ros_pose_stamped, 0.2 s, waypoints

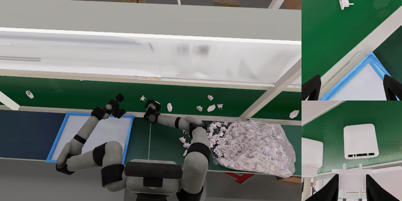R 533 -3 83, 61 -31 -73, 51 85 8, 31. L 450 235 151, 46 -41 -79, -66 -75 0, 74. Camera -83 1 1221, 49 3 -87, 6 -100 0
right_pose: {position: {x: 0.5327, y: -0.0027, z: 0.0834}, orientation: {x: 0.262, y: 0.892, z: -0.064, w: 0.363}}
right_gripper: {position: 0.0307}
left_pose: {position: {x: 0.4502, y: 0.2353, z: 0.1506}, orientation: {x: 0.885, y: -0.334, z: 0.303, w: 0.116}}
left_gripper: {position: 0.0737}

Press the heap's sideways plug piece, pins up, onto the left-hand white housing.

right_pose: {position: {x: 0.5389, y: 0.0032, z: 0.0839}, orientation: {x: 0.246, y: 0.884, z: -0.073, w: 0.390}}
right_gripper: {position: 0.0243}
left_pose: {position: {x: 0.4501, y: 0.2355, z: 0.1505}, orientation: {x: 0.885, y: -0.334, z: 0.303, w: 0.116}}
left_gripper: {position: 0.0735}
